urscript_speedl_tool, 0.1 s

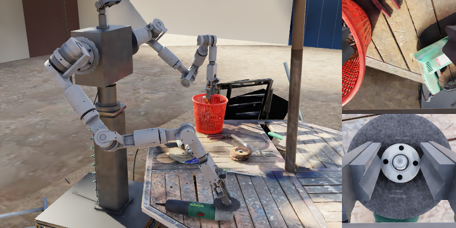R 233 844 1286, 50 86 -9, -17 0 -99, 36. L 242 661 2120, -2 100 -3, -36 -3 -93, 74. Camera 948, 0 34 94, 100 0 0

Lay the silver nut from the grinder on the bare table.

speedl(in_tool([0.008, 0.009, -0.026, 0.00, 0.00, 0.00]), a=5) # right
rq_move(150) # right
speedl(in_tool([0.000, 0.000, 0.000, 0.00, 0.00, 0.00]), a=5) # left
rq_move(0) # left
